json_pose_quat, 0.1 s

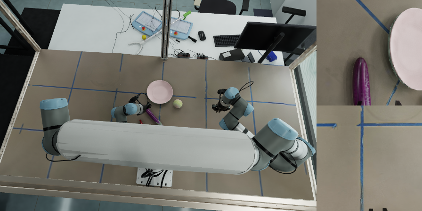R 405 -439 209, 0 0 -100, -1 -100 0, 17. L 424 98 99, 37 -31 -87, 52 -71 47, 51. Camera -165 -14 1645, 37 2 -93, 7 -100 1
{"right": {"position": [0.405, -0.439, 0.209], "rotation": [0.001, 1.000, -0.005, 0.000], "gripper": 0.017}, "left": {"position": [0.424, 0.098, 0.099], "rotation": [0.214, 0.916, 0.314, 0.129], "gripper": 0.051}}

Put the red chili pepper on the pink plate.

{"left": {"position": [0.324, 0.123, 0.091], "rotation": [0.105, 0.985, 0.124, 0.064], "gripper": 0.050}}
